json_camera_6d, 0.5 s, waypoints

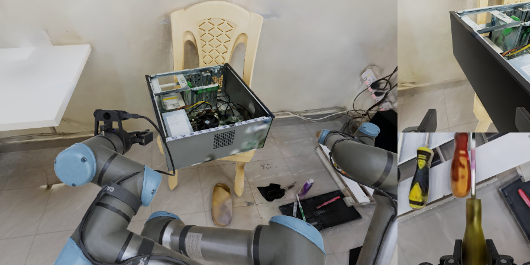R 800 184 1202, 6 66 75, -26 74 -62, 29. L -211 -4 694, 8 -24 97, 100 5 -7, 88. Camera 1167, 0 -69 -72
{"right": {"position": [0.800, 0.184, 1.202], "rotation": [0.963, 0.157, -0.219, -0.262, 0.738, -0.622], "gripper": 0.029}, "left": {"position": [-0.211, -0.004, 0.694], "rotation": [0.028, -0.971, -0.238, 0.997, 0.045, -0.069], "gripper": 0.088}}

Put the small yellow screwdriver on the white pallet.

{"right": {"position": [0.907, 0.257, 1.182], "rotation": [0.991, 0.096, -0.097, -0.136, 0.762, -0.633], "gripper": 0.000}, "left": {"position": [-0.211, -0.004, 0.694], "rotation": [0.028, -0.971, -0.238, 0.997, 0.045, -0.069], "gripper": 0.088}}
